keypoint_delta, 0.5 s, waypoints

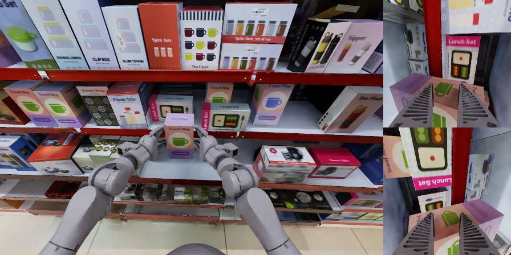R 24 510 524, -34 32 88, -3 94 -35, 60. L -134 509 527, 30 33 89, 2 -94 35, 59. Camera 585, 0 66 75, 100 0 0

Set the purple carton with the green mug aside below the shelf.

R505526495496503498497495501 L519527498506495499505504496
